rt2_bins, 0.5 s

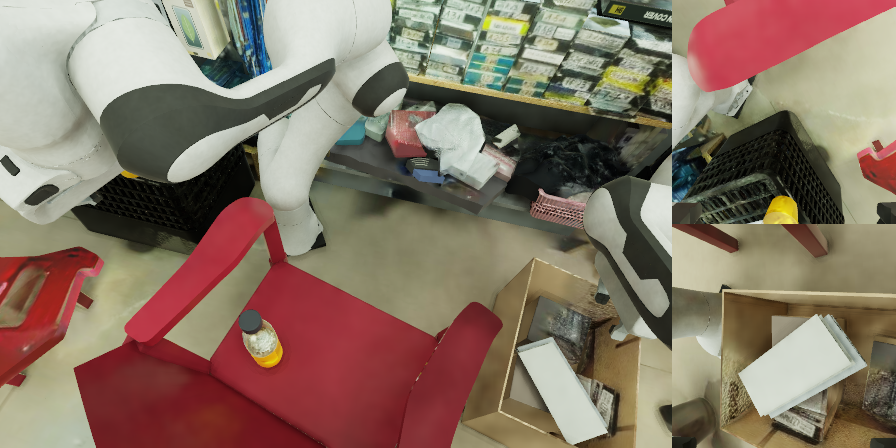R 330 -228 390, -30 -35 -89, 70 56 -45, 78. L -280 255 608, 5 40 -92, -96 -24 -16, 78. Camera -191 -177 997, 28 47 -84, 87 -50 1

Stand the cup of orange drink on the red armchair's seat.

0 128 128 128 128 128 128 0 128 128 128 128 128 128 1
